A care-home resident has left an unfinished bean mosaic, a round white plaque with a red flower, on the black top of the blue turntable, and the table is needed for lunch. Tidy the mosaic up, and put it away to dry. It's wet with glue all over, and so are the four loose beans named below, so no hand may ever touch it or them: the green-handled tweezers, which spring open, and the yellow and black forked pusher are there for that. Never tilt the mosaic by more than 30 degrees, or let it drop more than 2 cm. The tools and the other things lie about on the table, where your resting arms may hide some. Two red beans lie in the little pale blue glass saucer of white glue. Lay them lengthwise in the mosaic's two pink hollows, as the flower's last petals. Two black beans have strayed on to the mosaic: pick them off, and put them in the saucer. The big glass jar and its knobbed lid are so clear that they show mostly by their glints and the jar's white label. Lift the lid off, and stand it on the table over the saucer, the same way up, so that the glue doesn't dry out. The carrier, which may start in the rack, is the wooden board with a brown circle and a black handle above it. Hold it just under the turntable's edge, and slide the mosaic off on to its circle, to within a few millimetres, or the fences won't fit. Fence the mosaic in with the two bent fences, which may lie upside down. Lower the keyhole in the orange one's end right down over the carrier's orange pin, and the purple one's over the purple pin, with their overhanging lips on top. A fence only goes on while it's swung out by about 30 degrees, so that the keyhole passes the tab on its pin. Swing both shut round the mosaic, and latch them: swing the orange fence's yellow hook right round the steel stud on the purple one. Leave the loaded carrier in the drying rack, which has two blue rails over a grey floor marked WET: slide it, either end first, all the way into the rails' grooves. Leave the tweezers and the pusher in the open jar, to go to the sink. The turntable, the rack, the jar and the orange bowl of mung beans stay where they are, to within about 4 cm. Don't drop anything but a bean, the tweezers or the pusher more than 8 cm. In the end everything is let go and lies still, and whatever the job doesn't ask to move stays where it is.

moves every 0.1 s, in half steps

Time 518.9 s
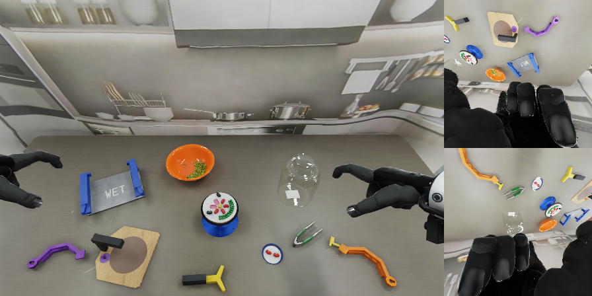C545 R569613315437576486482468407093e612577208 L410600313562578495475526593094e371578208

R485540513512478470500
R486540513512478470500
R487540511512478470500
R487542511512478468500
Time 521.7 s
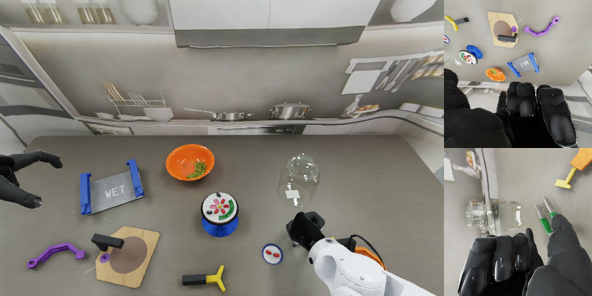C545 R561662326554577534553501415047e605593224 L410600313562578495475526593094e371578208

R496518501502494492500
R498512501501496494500
R498506501
R498502501
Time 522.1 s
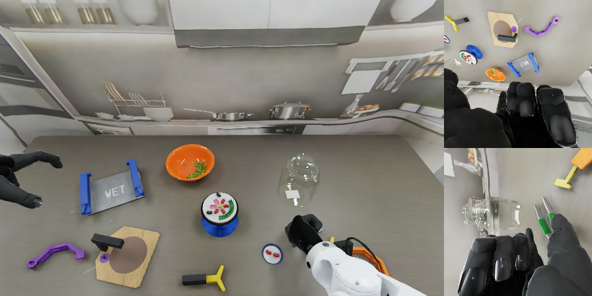C545 R561664326556574536555500416047e604594224 L410600313562578495475526593094e371578208

hold
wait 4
R500524502500498500500
R501546504
R502548500
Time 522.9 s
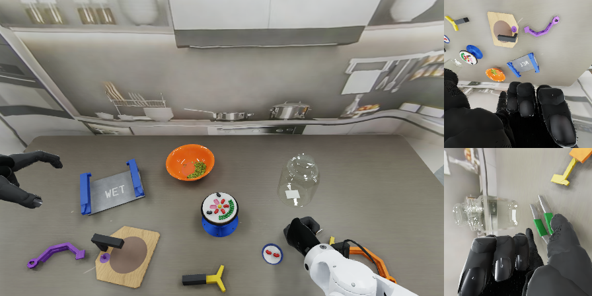C545 R561669326556574537555500417047e602597225 L410600313562578495475526593094e371578208

R500536500
R496524499500498500486
R492520498498498500486
R494510501500500500487
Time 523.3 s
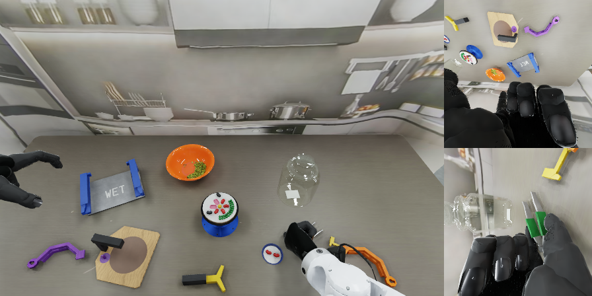C545 R560674326556574537556499417030e600599225 L410600313562578495475526593094e371578208

R496504501500500500492
hold
hold
hold
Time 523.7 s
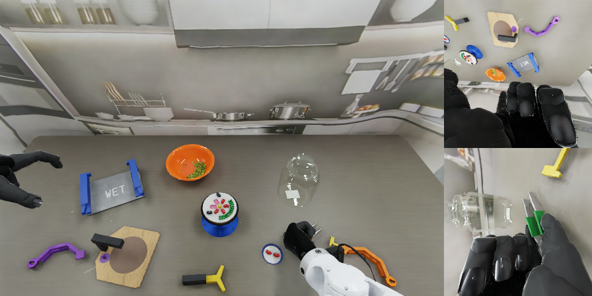C545 R560674326556574537556499417025e600599225 L410600313562578495475526593094e371578208

hold
R500480500
R500460500
R501446502
R501446502
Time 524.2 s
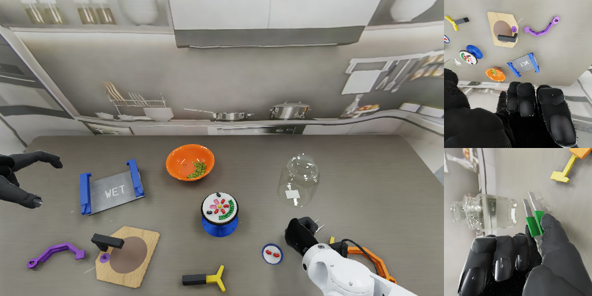C545 R560667326556574536556499417025e602596225 L410600313562578495475526593094e371578208

R500466500
R500486500
hold
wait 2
R490488498500514508500
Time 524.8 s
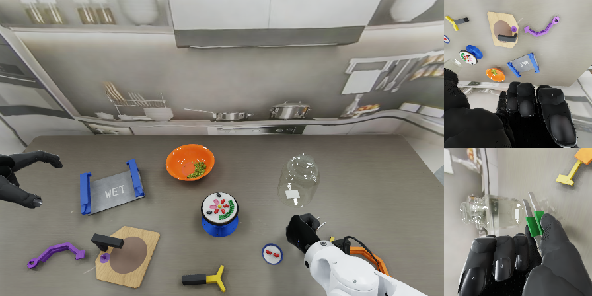C545 R560664326556575535554499416025e603595225 L410600313562578495475526593094e371578208

R478476499500530516500
R461468499503534521500
R461468499503534521500
R461474499502534519500
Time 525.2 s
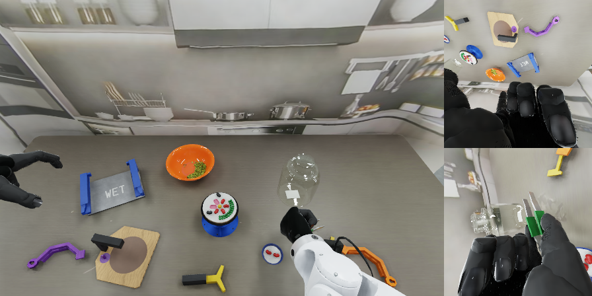C545 R555659326554581522531505405025e597602225 L410600313562578495475526593094e371578208

R457476500502534519500
R453482499503534521500
R451482500503534521500
R448488502503534521500
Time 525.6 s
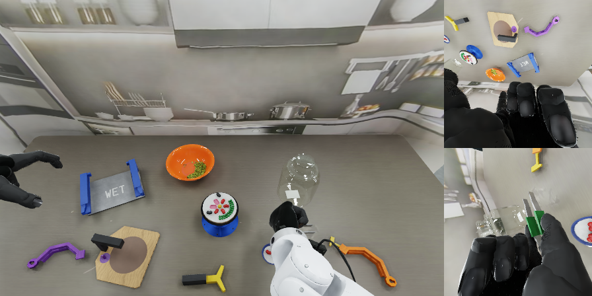C545 R546656325546588510505509401025e587611226 L410600313562578495475526593094e371578208

R446490503503534521500
R448498502502534519500
R448498502502534519500
R449504500502534519500
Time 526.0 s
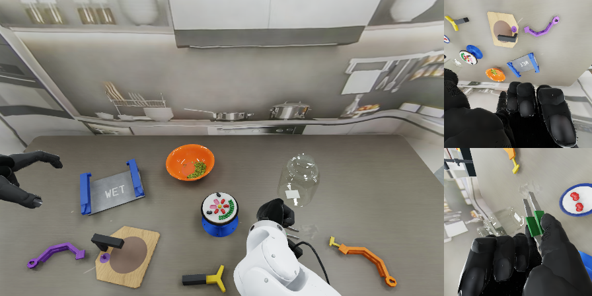C545 R537655324535593501479509403025e573618229 L410600313562578495475526593094e371578208

R449506500502534519500
R467506500501520513500
R473506502501518511500
R479508501500522510500
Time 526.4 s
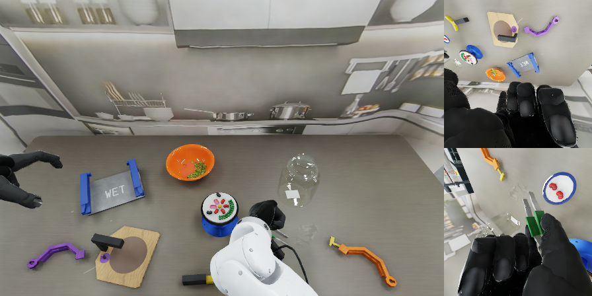C545 R530657324526596496462506408025e562621231 L410600313562578495475526593094e371578208

R473508502499520512500
R484504504501512506500e460508494
R487504503501510506500e461508490
R486510497500512508500
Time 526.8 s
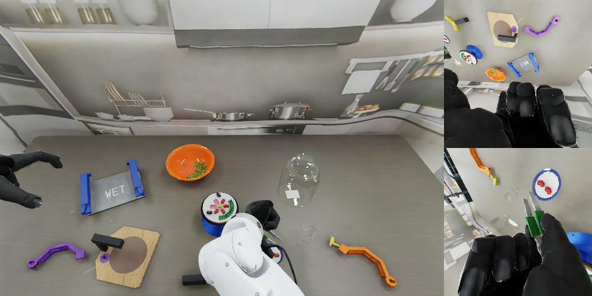C545 R527658324520598494453504412025e554622231 L410600313562578495475526593094e371578208

R486510497501514506500
R488510497501514506500
R485508501500512508500
R489504503501510506500e461502492
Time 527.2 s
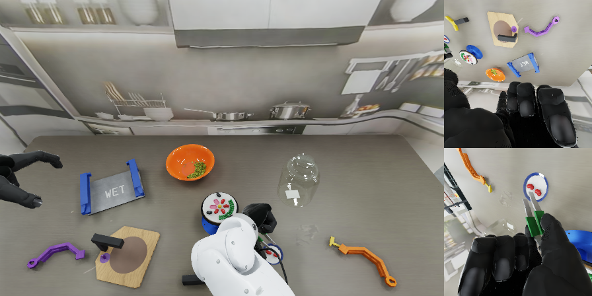C545 R524659324515599493445503417025e549623231 L410600313562578495475526593094e371578208

R493500502500506502500e467502490
R497506497
R500504498
hold
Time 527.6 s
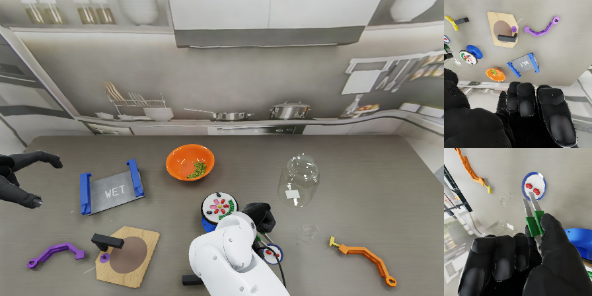C545 R524660324515599492443502418025e547623230 L410600313562578495475526593094e371578208

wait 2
R497480495500484500500
R492460492500470502500
R494476492504474501500
R495502495504482501500
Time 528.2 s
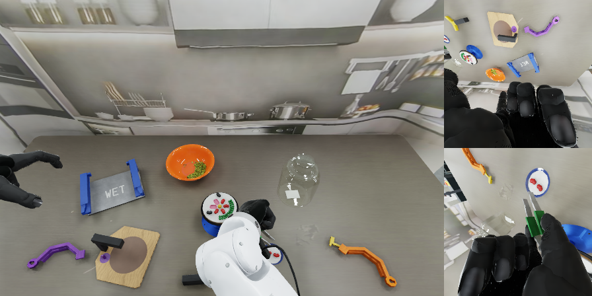C545 R522656323515599495457502410025e551623227 L410600313562578495475526593094e371578208

R498518493500486500500
R499512496500488500500e508502485
R497512495500490500500e506502485
R497514495500490500500
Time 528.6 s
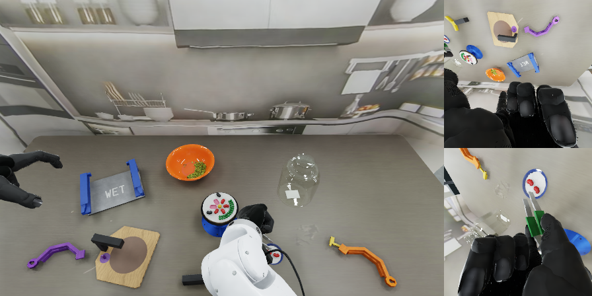C545 R522659322515599496465502407025e554623225 L410600313562578495475526593094e371578208

R499510498500492500500
R499506498
hold
hold
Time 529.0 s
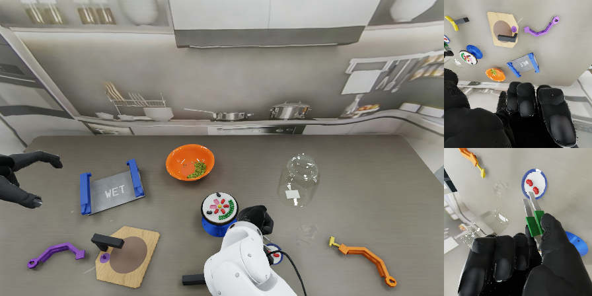C545 R522660322515599496467501406025e554623224 L410600313562578495475526593094e371578208

hold
R501512496500508500500
R501526494500518500500
R498530493498514500500
R497524497
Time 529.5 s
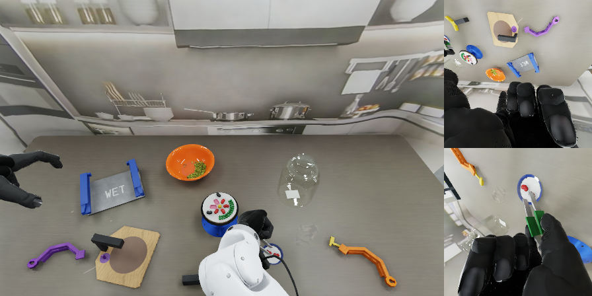C545 R522664321515599495459502409025e552624224 L410600313562578495475526593094e371578208

R498516500
R498516500
R498510500
R498504500
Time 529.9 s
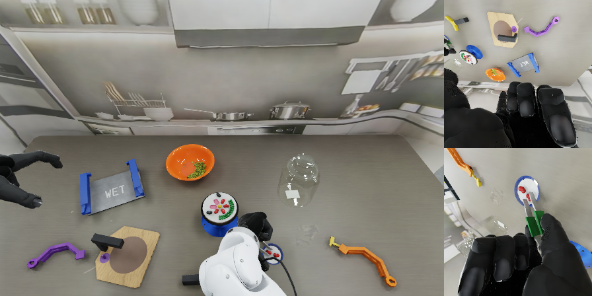C545 R522666321515599495459502409025e551624224 L410600313562578495475526593094e371578208

R498506501500500502493
R497514503500500502493
R499510504
R501504502
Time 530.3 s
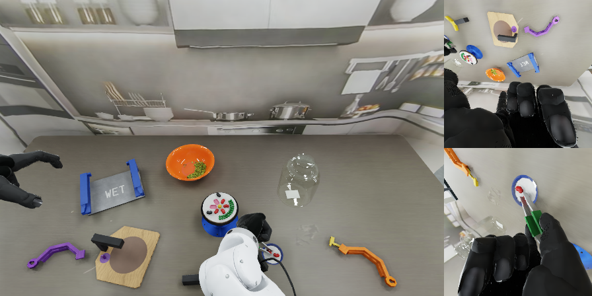C545 R522668321515599495459501409020e551624224 L410600313562578495475526593094e371578208

R501488502
R501476502
R499464504
R501462504
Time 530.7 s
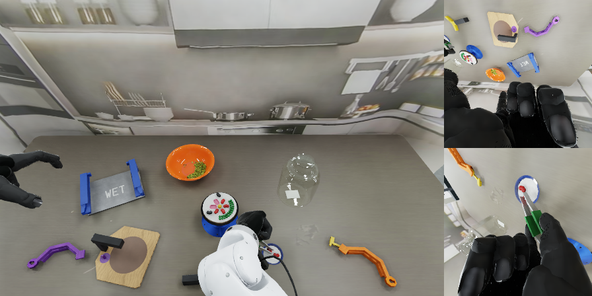C545 R522664321514599494459500409020e551624224 L410600313562578495475526593094e371578208

R503476505
R503490505
R503496503
R503496503
R503496503
R501498502
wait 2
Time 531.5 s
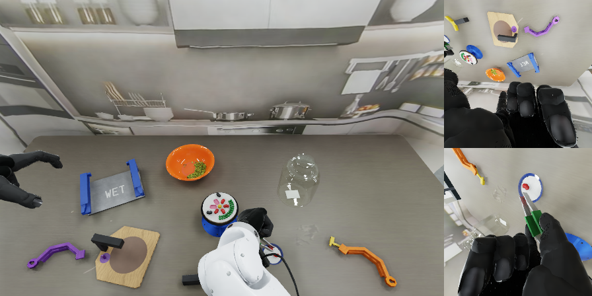C545 R522662321514599495459501409020e551624225 L410600313562578495475526593094e371578208

hold
R485466509500490500500
R469434517500482502500
R457414524503478503500
R453418523503476503500
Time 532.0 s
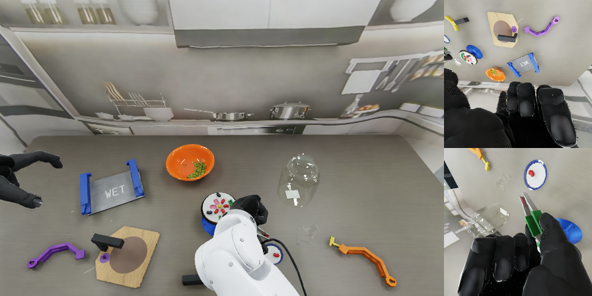C545 R516650324515599495470500404020e551623229 L410600313562578495475526593094e371578208

R439432528503476505500
R431442537503476505500
R427466536501480502500
R429484536501482502500
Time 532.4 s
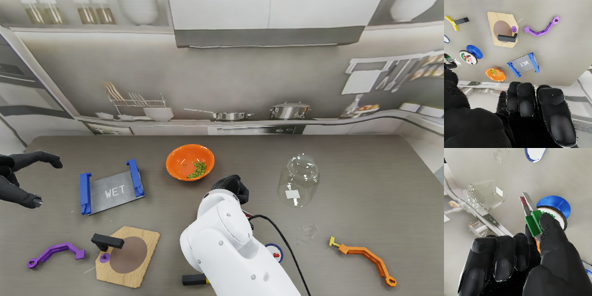C545 R504641331513599499485501401020e547621237 L410600313562578495475526593094e371578208

R442498525500486502500
R446502526500488500500
R444508527500486502500
R444508525500486502500
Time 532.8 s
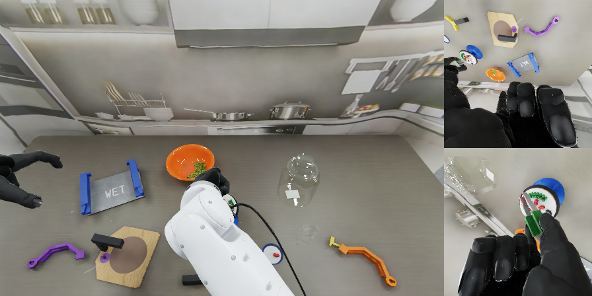C545 R493641337511599500494500400020e542620242 L410600313562578495475526593094e371578208

R470506513500492500500
R475508510500492500500
R473512510500492500500
R473512510498492500500
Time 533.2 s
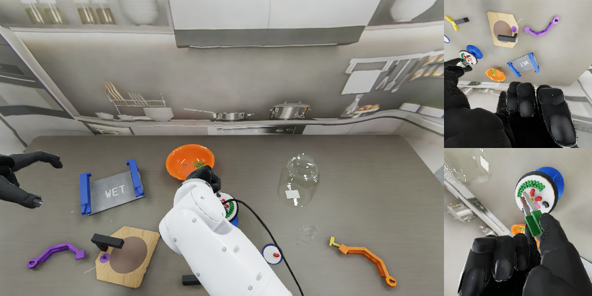C545 R488643339511599500499500400020e539618245 L410600313562578495475526593094e371578208

R475510508498494501500
R480506507
R482506506500496500500
R484506504502494500500
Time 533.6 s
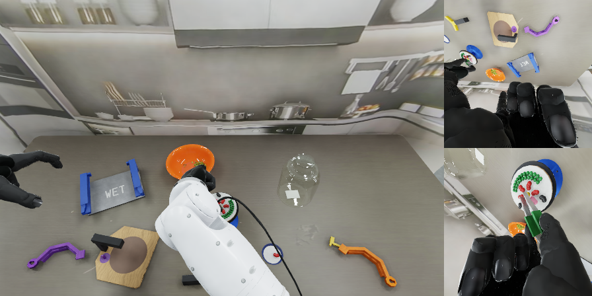C545 R485644341511599500502500400019e538618247 L410600313562578495475526593094e371578208

R484506504
R484508504500496500500
R487504503
R492502500
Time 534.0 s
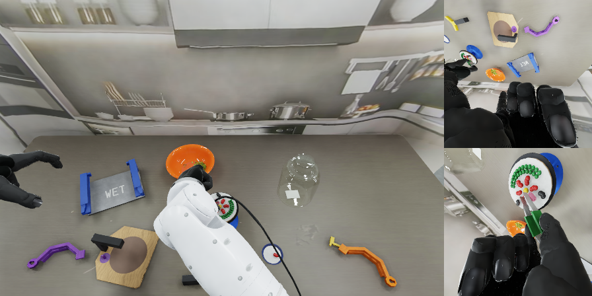C545 R483645342511599501504500400019e537617247 L410600313562578495475526593094e371578208

R494500499
R494500499
R494500499
R497502497
hold
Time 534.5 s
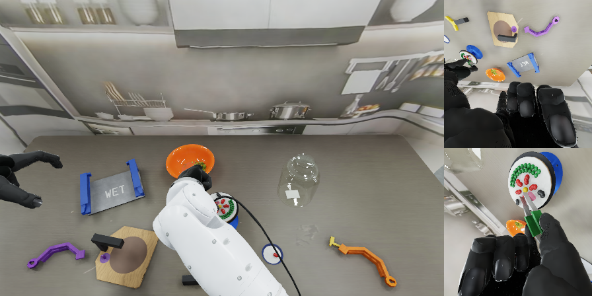C545 R483645342511599501504500400019e536617248 L410600313562578495475526593094e371578208

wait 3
R501502506487502503500
R501504515474504506500
R503498528472508505500
R505498528472508503500
